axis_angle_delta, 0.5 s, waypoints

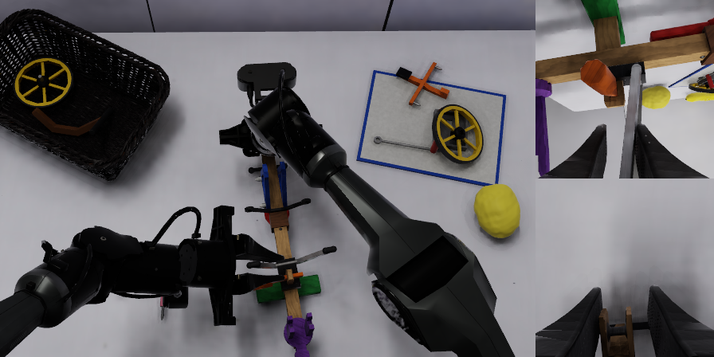R 482 16 48, 36 4 -93, 8 -100 -1, 29. L 260 12 118, 11 -82 -56, 99 3 14, 19. Camera 28 14 931, 40 0 -92, 1 -100 0

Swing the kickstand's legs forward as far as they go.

right position: 0.1 0.0 0.8; rotation: -0.28 -0.52 0.81 1.9; gripper: 2.9
left position: 1.7 0.8 -0.2; rotation: 0.32 -0.39 0.86 2.9; gripper: 1.9
